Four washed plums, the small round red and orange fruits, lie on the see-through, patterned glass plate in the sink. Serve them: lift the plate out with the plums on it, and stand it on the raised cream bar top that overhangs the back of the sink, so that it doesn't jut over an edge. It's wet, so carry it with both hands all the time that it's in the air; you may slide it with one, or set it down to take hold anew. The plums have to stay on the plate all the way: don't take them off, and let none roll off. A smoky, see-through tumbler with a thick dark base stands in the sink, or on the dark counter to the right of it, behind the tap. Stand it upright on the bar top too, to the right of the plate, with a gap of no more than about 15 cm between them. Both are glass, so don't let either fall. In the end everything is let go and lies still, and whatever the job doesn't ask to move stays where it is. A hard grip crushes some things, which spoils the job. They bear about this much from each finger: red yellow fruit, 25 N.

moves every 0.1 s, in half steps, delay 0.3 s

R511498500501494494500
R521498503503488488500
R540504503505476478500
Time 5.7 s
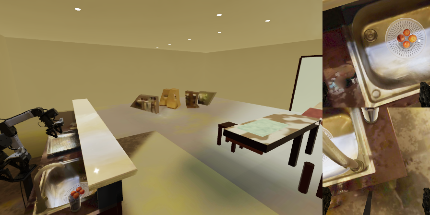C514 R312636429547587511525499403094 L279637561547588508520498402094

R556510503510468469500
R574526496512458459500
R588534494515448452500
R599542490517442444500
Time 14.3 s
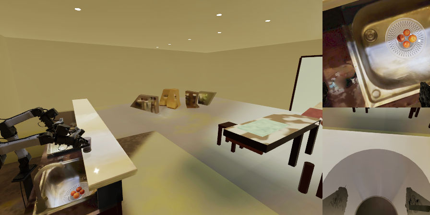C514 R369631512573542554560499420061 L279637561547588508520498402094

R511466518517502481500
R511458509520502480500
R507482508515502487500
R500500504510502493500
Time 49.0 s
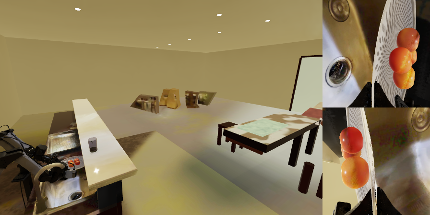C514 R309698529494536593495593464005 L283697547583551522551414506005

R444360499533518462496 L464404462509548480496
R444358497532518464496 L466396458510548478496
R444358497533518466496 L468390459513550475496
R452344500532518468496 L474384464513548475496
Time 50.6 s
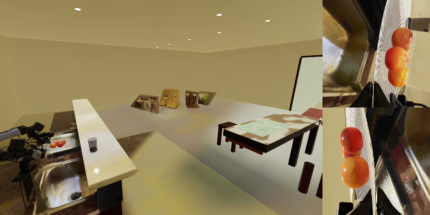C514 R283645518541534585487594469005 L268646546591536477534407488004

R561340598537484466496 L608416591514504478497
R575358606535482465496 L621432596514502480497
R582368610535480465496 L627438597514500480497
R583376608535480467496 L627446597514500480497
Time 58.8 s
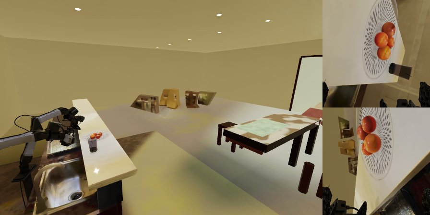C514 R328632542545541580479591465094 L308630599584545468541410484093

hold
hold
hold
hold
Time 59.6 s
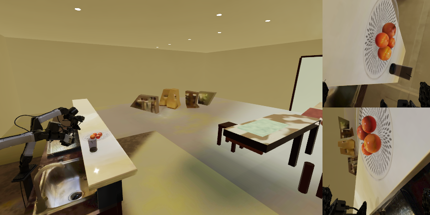C514 R328632542545541580479591465094 L308630600584545469542411483093

hold
hold
hold
hold
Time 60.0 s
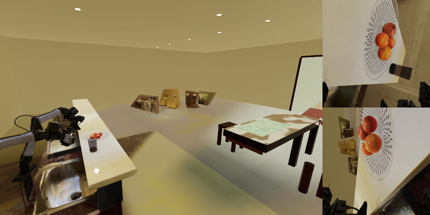C514 R328632542545540580480591465094 L308630600584545469542411483093

done
